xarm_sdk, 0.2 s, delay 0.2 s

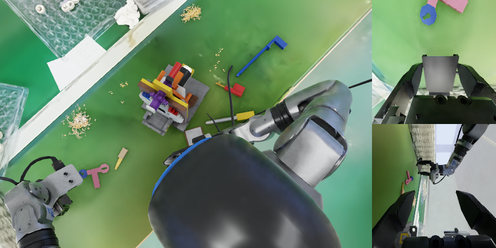R 140 15 129, 39 92 -3, 4 2 100, 70. L 275 267 44, -1 7 -100, -99 10 2, 58. Camera 91 14 765, 14 -13 -98, -69 -72 0
right.set_servo_cartesian([140.2, 14.9, 129.4, 91.8, -1.5, 156.8])
right.set_gripper_position(728)
left.set_servo_cartesian([275.5, 267.5, 43.8, 178.9, 3.7, -96.0])
left.set_gripper_position(600)

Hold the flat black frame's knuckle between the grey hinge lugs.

right.set_servo_cartesian([140.2, 15.1, 129.4, 91.8, -1.5, 156.8])
right.set_gripper_position(723)
left.set_servo_cartesian([277.1, 262.2, 47.2, 179.0, 2.4, -95.8])
left.set_gripper_position(180)
